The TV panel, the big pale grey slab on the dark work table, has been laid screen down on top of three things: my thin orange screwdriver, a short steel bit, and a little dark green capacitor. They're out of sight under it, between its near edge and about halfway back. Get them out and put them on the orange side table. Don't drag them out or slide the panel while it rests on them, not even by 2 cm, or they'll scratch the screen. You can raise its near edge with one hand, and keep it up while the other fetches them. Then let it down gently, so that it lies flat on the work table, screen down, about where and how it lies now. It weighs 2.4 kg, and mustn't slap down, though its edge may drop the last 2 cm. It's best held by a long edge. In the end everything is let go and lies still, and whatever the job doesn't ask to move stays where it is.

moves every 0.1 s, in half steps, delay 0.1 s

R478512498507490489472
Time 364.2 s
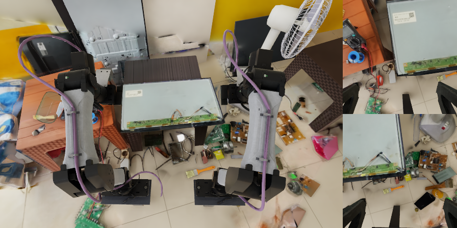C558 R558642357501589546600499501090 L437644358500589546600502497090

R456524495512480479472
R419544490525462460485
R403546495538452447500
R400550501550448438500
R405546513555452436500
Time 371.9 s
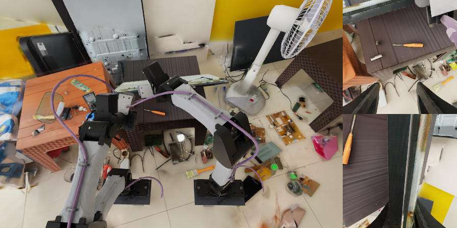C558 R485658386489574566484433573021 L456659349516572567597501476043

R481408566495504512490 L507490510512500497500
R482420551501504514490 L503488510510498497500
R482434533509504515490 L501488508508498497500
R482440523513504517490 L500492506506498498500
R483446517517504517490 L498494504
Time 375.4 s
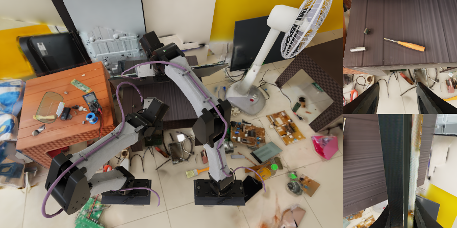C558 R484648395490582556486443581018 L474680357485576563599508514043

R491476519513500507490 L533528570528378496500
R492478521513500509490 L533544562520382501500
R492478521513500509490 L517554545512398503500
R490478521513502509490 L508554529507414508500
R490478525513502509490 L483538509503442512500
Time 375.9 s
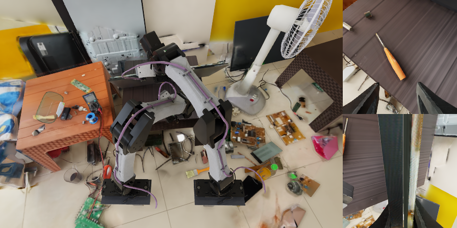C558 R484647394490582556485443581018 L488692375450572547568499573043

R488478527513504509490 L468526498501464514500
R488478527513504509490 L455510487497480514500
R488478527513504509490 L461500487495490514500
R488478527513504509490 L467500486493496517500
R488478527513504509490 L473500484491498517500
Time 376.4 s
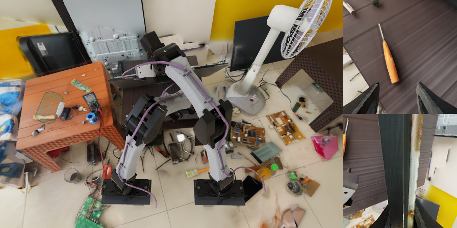C558 R484647394490583555485444581018 L489697378443572540553495585043

R488478527513502509490 L473500484491498517500
R488478527515502509490 L473500484491498517500
R486480527515502509490 L475500486491500517500
R484480525515502509490 L479502490493500513500
R486480527515502509490 L485502493495500508500
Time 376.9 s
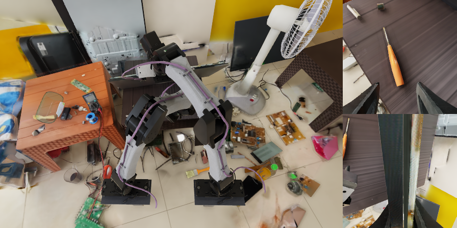C558 R484647394490583555485444581018 L487697377440570538552499585043

R486480527515502509490 L492502497496500504500
R486480527515502509490 L496502496
R484480525515502509490
R484480525515502509490
R484480525515502509490
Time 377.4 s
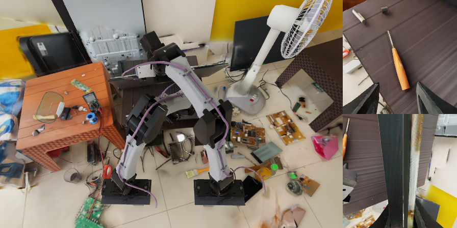C558 R484647394490583555485444581018 L485697376437569537552502585043

R486480527515502509490
R486480527515502509490
R484480527515502509490 L493516509
R484480527515500509490 L485528513500498500500
R484480527515500509490 L479536520
R484480527515500509490 L486530521
R484480527515500509490 L492524521504500496493
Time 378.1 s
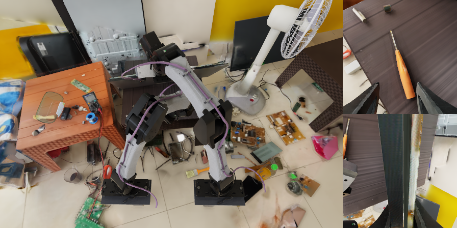C558 R484647394490583555485444581018 L481701377436569534550504586043

R484478527515500509490 L497518520506502496493
R484478527515500509490 L497516518504502496500
R484480527515500509490 L495516516
R484478527515500509490 L495514516
R484480527515500509490 L495516516
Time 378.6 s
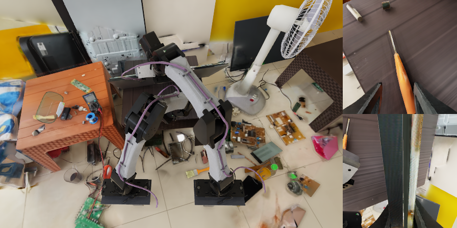C558 R484647394490583555485444581018 L479704378436569534550504587036

R484478527515500509490 L497514516
R484480527515500509490 L501510514
R484478527515500509490 L503506512
R484478527515500509490 L505504510
R484478527513500509490 L505504508
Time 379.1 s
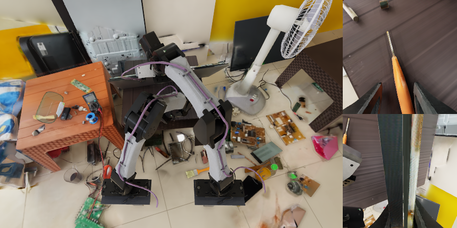C558 R484647394490583555485444581018 L478706379436569534550503586036

R484478527515500509490 L505504508
R484478527513500509490 L505504508
R482478527513500509490 L504504506
R482478525515500509490 L502504504
R482480527515500509490
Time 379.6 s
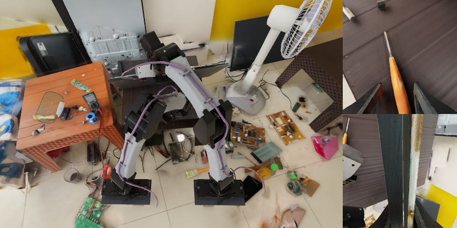C558 R485647393490583555485444581018 L478706380437569536551502586036

R480480528515500509490
R480480528515500509490
R480480528515500509490
R480480528515500509490
R480480528515500509490
R480480530515500511490
R480480528515500511490
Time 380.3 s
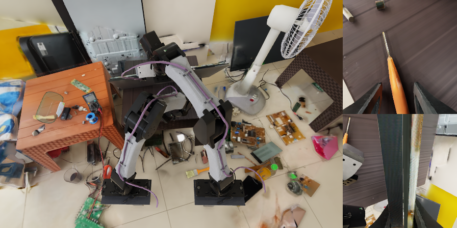C558 R485647393490583555485444582018 L478706381437569536551502586036

R480480528515500511490
R480480528515500511490
R480480528515500511490 L500502498500500500464
R480480528515500511490 L500502498500500500464
R480480528515500511490 L500502496498500500485
R480480528515500511490 L500502496498500500488
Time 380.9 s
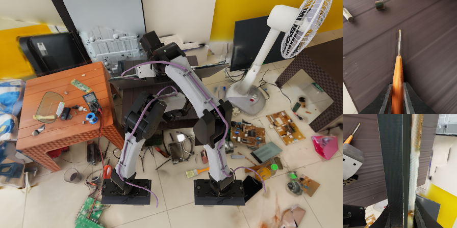C558 R485647393490583555485444582018 L478706381437569536551501586012

R480480530515500511490 L502502496498500500488
R480480530515500511490 L502502496498500500488
R480480530515500511490
R480480530515500511490
R480480528515500511490
R480480530515500511490
R480480528515500511490
R480480528515500511490
R480480528515500511490
R480480528515500511490
R478480528515498511490
R478480528515500511490
R478480528515500511490
R478480528515500511490
R478480528515498511490
R478480528515500511490 L498482494
R478482526515502509490 L495464490
R478482524513504509490 L485458459500506500490
R478484522513504507490 L475454432502512498490
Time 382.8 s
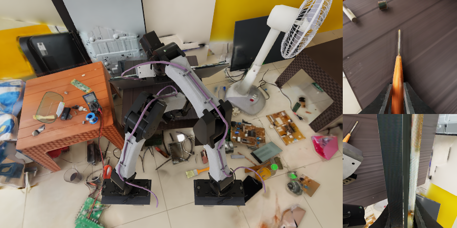C558 R485647393491583555486444582018 L477706379436569534551504586012

R478484522513506507490 L447454402506530496490
R480486522511508507490 L430452401514546493490
R481486519510508505490 L406444429521562488490
R483486515508508505490 L401436463527572484490
R487488513508508505490 L392430502529582484490
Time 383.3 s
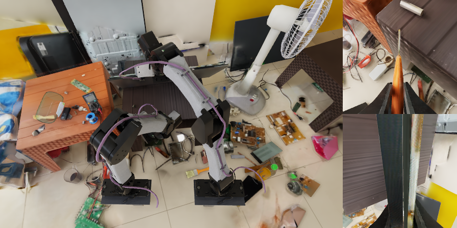C558 R484647394492583556487444582018 L458704351443573539567514573012

R489488509508506503490 L383426523529590490490
R490490507506506504490 L380420537528602496490
R492490507506506504490 L366416536526614504490
R494492504506506502490 L348412533527628508490
R496492502504506502490 L334402532533644510490
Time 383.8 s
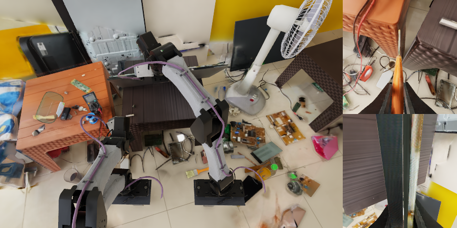C558 R483647394493583556488444582018 L432701344470580551586500551012

R498494500504504502490 L316390538541654513490
R500494500 L291366548555660514490
R500496500 L261358552565658515490
R500496500 L238366542567654515490
R500496500 L222382543569644517490
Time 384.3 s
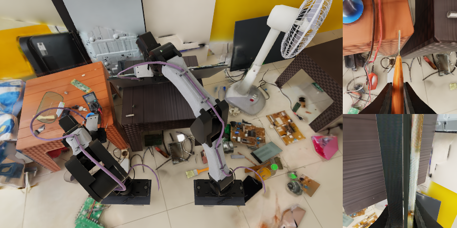C558 R483647394494583556488444582018 L412697346510585551599485505012

R500496500 L222408537563632515490
R500496500 L262446542555610516490
R500496502 L317480546547590515490
R500494502 L410522555537564511490
R500494500 L502538560523540508490
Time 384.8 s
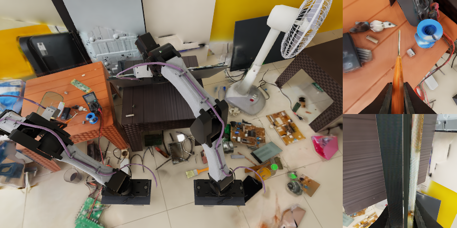C558 R483648394494582557489443581018 L366694356539573556587491451012

R498492500 L536528553517524509490
R498492500 L514528547515514515490
R498492502 L486524529515506517490
R498492502 L471518516513500519490
R498492502 L469504512513500519490
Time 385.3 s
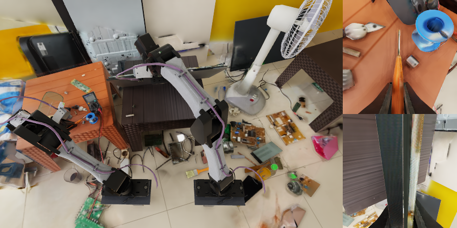C558 R483648394495582557489443581018 L373704363550569553579489439012

R500492502 L471500510511500519490
R498492502 L471502510508502521490
R498492502 L473502510508502521490
R498492502 L473502508506502522490
R498494502 L472502506506502522490
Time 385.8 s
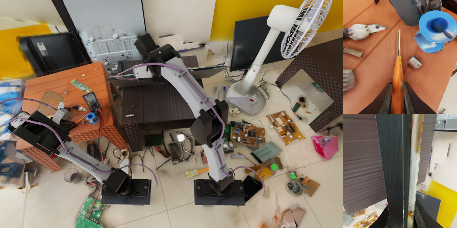C558 R483648394495582557489443581018 L373705363550566556579490440012

R498494502 L472502506504504522490
R498494502 L472502506504504522490
R498494502 L472502506504504522490
R498494502 L472502504504502522490
R498494502 L474502504503502520490
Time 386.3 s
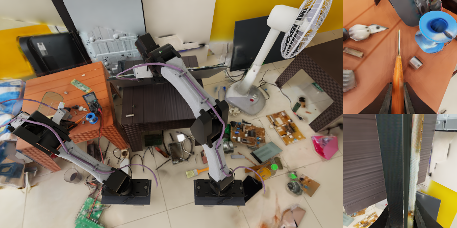C558 R483648394495582557489443581018 L373705363550566556579491440012

R496494502 L476500504501502518490
R496494502 L480500503501502514490
R496494502 L484500501501502510490
R496494502 L484500501501502510490
R496494502 L486500501501502510490
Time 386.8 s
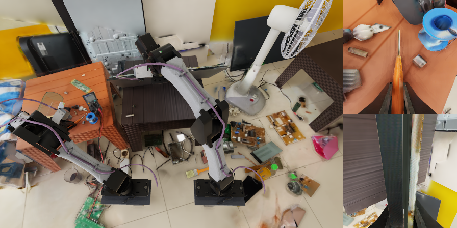C558 R483648394494582557489443581018 L371705364548567557579495439012

R496494502 L486500503499500510490
R496496502 L486500503499500508490
R496496502 L488500503499500508490
R496496502 L490500501
R496496502 L490500501
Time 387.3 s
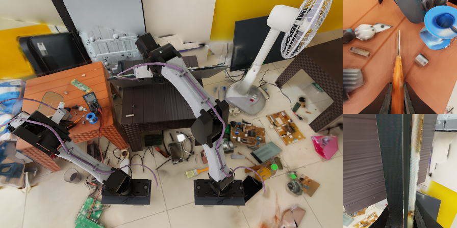C558 R483647394494582557488443581018 L371705364547567557579497439012

R496496502 L492498499
R496496502 L492500499
R496496504 L492500499
R496496504 L494498500
R496496504 L496498500
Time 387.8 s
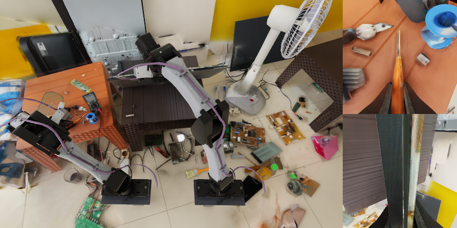C558 R483647393494582557488443581018 L370705364546568557579498439012

R496496504 L496498500
R496496504 L496498498
R496496504
R496496504
R496496504 L498498500498500500531
R496496504 L500498500498500500531
R496496506 L500500500500500498524
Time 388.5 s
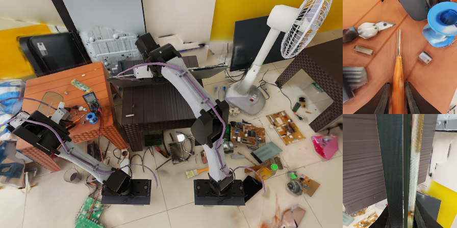C558 R483647393494582556488443582018 L369705364544570557579500439029

R496496506 L508500499
R496496506 L508500499502500494500
R496496506 L510498501502500494500
R496496506 L510478501502500494500
R496496506 L510460499502500494500
R496496506 L526430494500504496500
R496496506 L543402491500506496500
R496496506 L591388483500514500500
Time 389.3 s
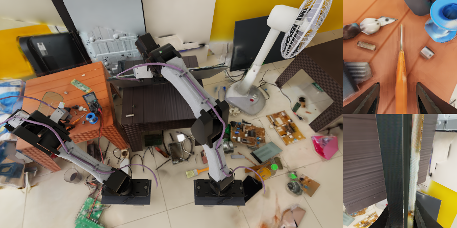C558 R483647393494582556488443582018 L368704363543573554579499438042

R496496506 L629380480498522504500
R496496506 L671400483496532506500
R496496506 L684426492492536507500
R496496506 L685462506490538507500
R497496508 L678482519491538509500
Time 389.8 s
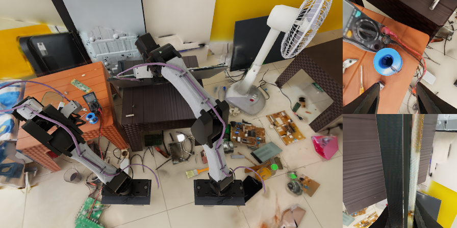C558 R483647393494582556488443582018 L393688360545579541567501425042

R497496508 L665502538491534511500
R497496508 L658512550491528511500
R495496508 L637522558495520508500
R495496508 L619528559496514506500
R495496508 L582526546
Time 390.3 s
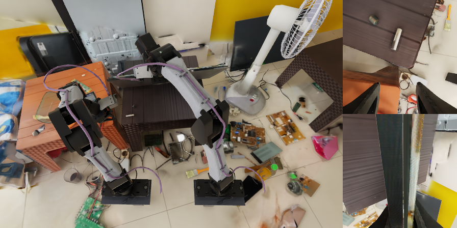C558 R483647393494582556488443582018 L427692369545587520543499410042

R495496508 L553524534
R495496508 L527518516502492494500
R495496508 L517510507499492492500
R495496508 L514504501499496490500
R495496508 L516500497499498488500
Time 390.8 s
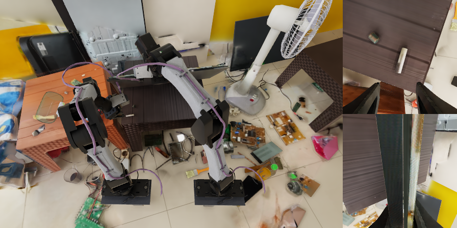C558 R483647393494582556489443582018 L433696375541589522543502410042

R495496508 L518500495499500488500
R495496508 L519500493497500488500
R495496508 L518500495497500488500
R495496508 L516498495499500490500
R495496508 L514498495499500492500
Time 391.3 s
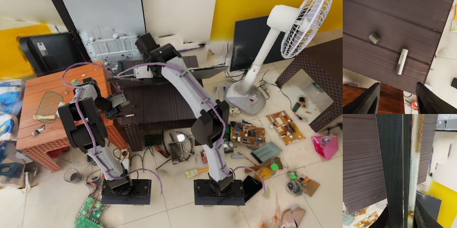C558 R483647393494582556489443582018 L434696375542588522544501410042

R495496508 L510498495
R494496506 L506496498
R495496508 L502496500
R494496506
R494496506
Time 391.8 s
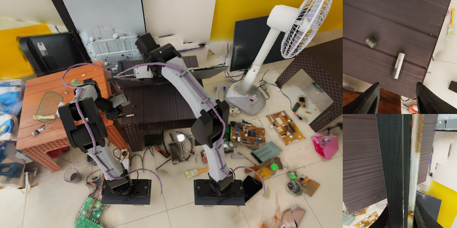C558 R484647393495582556489443582018 L435696374545587521544499410042

R494496506
R495496508
R494496506
R494496506
R494496506
R494496506
R495496508
R495496508 L506514506
R492496507 L515526509500502500500
R492496507 L519536511
R492496507 L513536511
R493496509 L507538512500500500494
R493496509 L505536512500498500494
R495496508 L505534512
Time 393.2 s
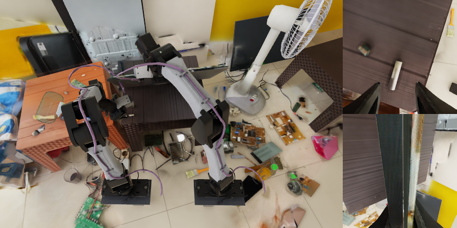C558 R484647393495582556489444582018 L439700375546587520543499410038

R493496509 L507532510
R495496508 L505532510
R495496508 L505532510
R493496509 L505530510
R493496509 L503526508
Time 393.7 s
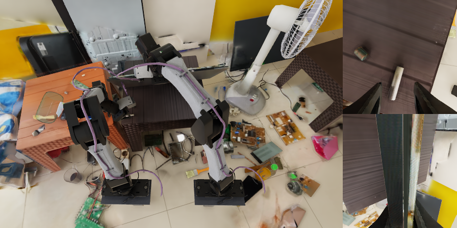C558 R484647393495582556489444582018 L440703376546587521543499410037

R492494507 L500520506
R492494507 L498518504
R492496507 L498518502
R493496509 L498518500
R493494509 L498518500
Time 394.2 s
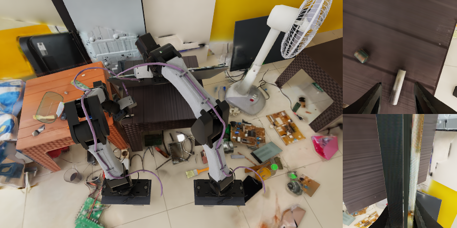C558 R484647393495582556489444582018 L441704377545586522543500410037

R493496509 L498514500
R493494509 L498508500
R493494509
R492494507
R493494509
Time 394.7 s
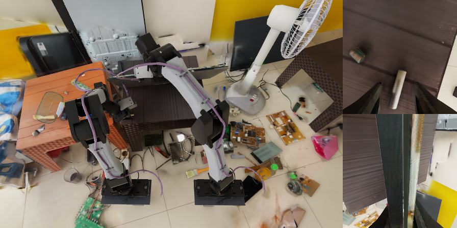C558 R484647393495582556489444582018 L441706377546587521543499410037

R493494509
R495494508
R495494508 L498500500500500502464
R495494508 L498500500500500502464
R493494509 L498500500500500502484
R495494508 L498502498500502502492
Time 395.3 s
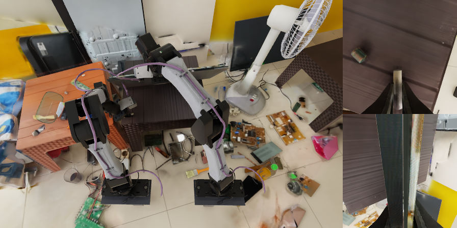C558 R484647393495583556489444582018 L441706377545587521544499410009

R493494509 L500502498500502500492
R493496509 L500500500500502500492
R494494506
R495496508
R492496507
R492494507
R493496509
R495494508
R495494508
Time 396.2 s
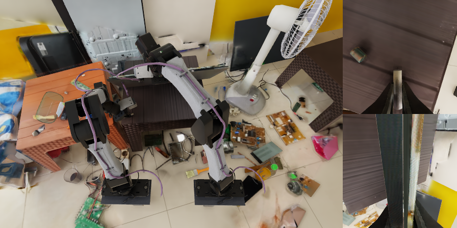C558 R484647393495583556489444582018 L441706377545587521543500410009

R495494508
R495494508
R495494508
R495494508
R495494508
R495494508
R495496508 L496478496
R495496508 L492458495
R495496508 L462440473502488500492
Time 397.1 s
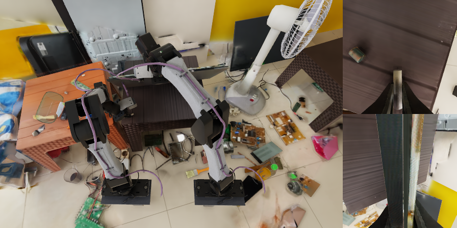C558 R484647393494583556489444582018 L441706376545587520543499410009

R495496508 L430426453504476502492
R495496508 L390420428506460502492
R495496508 L373426409504450502492
R495494508 L363446408500444500492
R495494508 L359462414500440498492
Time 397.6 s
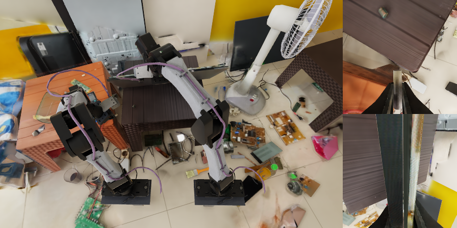C558 R484647393495583556489444582018 L421694366539587531563500422009

R495494508 L353476439500438500492
R495494508 L343478462502434502492
R495496508 L331484489504434504492
R495494508 L323498499502434502492
R495494508 L320510505500436502492
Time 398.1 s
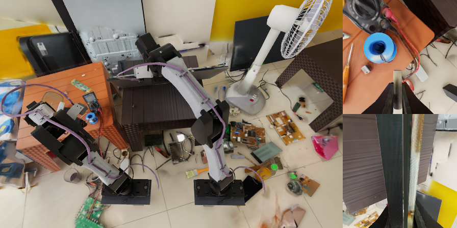C558 R484647393495583556489444582018 L390691355524587544590498456009

R495494508 L316514508502440504492
R495494508 L332520509502456506492
R493494509 L350528507502470506492
R493494509 L398538506502484506492
R493494509 L438546503502490504492
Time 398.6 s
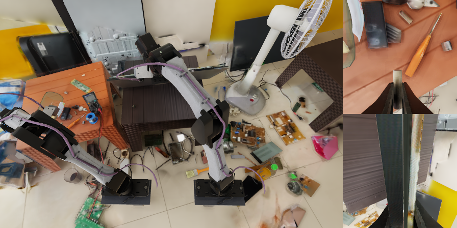C558 R484647393495583556489444582018 L357698356510587548599497483009

R493494509 L472536500502494504492
R495494508 L478522504502496506492
R493494509 L482512503503496508492
R493494509 L486512501502496506492
R495494508 L490512499
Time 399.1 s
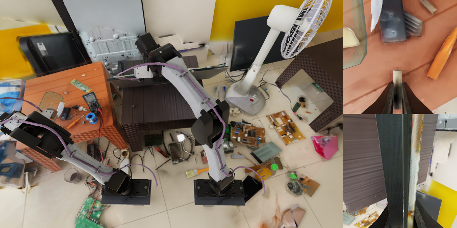C558 R484647393495583556489444582018 L354704356510587548599497485009

R493494509 L492512499
R493494509 L494510496
R495494508 L494508496
R493494509 L494506496
R493494509 L494506496
